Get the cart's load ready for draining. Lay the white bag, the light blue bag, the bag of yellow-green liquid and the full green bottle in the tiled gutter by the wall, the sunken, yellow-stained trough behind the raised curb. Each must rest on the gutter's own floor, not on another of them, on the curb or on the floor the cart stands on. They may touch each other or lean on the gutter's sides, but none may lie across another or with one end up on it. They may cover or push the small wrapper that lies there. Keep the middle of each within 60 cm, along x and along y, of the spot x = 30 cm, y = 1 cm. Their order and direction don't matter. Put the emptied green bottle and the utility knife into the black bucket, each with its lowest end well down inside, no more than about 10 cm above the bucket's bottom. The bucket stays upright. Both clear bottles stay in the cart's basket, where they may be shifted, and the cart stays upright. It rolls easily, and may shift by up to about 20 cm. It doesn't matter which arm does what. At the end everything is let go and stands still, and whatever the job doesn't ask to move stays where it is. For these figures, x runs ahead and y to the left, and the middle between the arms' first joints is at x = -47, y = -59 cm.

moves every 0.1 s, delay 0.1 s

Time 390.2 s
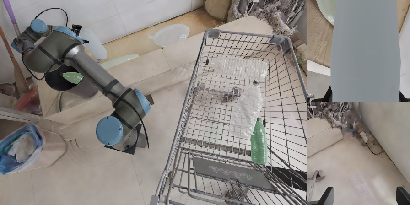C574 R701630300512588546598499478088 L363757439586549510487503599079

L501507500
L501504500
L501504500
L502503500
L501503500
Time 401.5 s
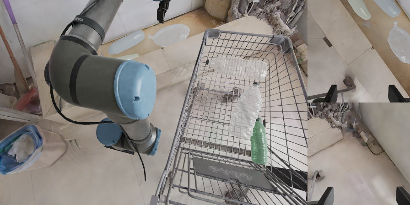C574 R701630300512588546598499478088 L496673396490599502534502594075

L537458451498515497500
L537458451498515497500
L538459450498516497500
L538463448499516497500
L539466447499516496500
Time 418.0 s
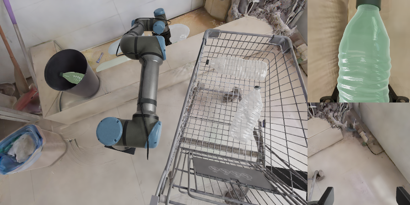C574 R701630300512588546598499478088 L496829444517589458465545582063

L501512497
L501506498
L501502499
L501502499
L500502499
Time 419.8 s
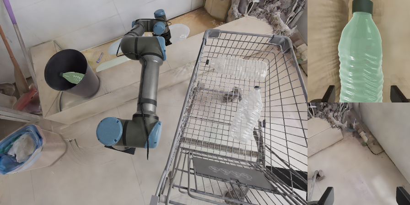C574 R701630300512588546598499478088 L496826444517589458465546582080

L497449508
L496448508
L495440511500500500507
L494433513500500500507
L491428512502501500507
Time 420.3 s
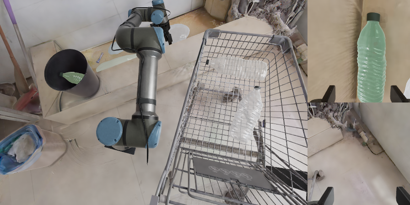C574 R701630300512588546598499478088 L495801448518589457465546581087

L487427509504502500500
L479428502507505500500
L474429498509506500500
L468432491511508501500
L465434488512509501500
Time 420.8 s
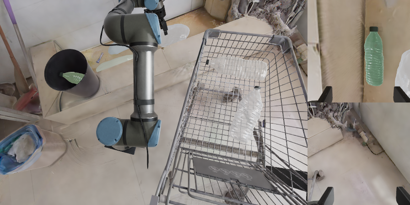C574 R701630300512588546598499478088 L484766448514593467472535589087

L463435486513510502500
L463435486513510502500
L463435486513510503500
L463436486513511503500
L463436486513511503500
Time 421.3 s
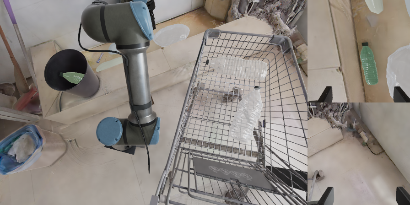C574 R701630300512588546598499478088 L469740442507598483485518597087

L463436485513511503500
L463436485512510504500
L464437485512510505500
L469445488510509504500
L473453489509508504500
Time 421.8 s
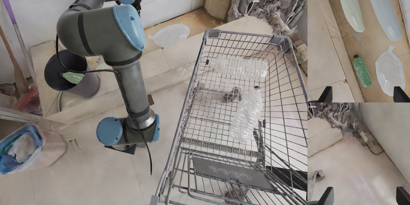C574 R701630300512588546598499478088 L453712435500600502501498600087

L480467492506506503500
L485475494505504503500
L493488497502502501500
L497494499
hold
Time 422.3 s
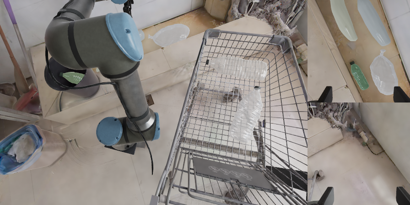C574 R701630300512588546598499478088 L447702433497600508507493599087

hold
hold
hold
hold
hold
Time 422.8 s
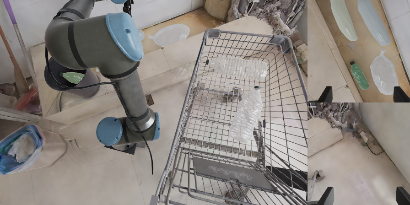C574 R701630300512588546598499478088 L447702433497600508507493599087

hold
hold
hold
hold
hold
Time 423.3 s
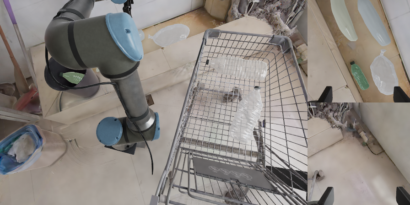C574 R701630300512588546598499478088 L447702433497600508507492599087

hold
hold
hold
hold
hold
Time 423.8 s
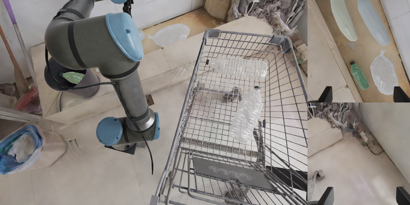C574 R701630300512588546598499478088 L447702433497600508507492599087

done
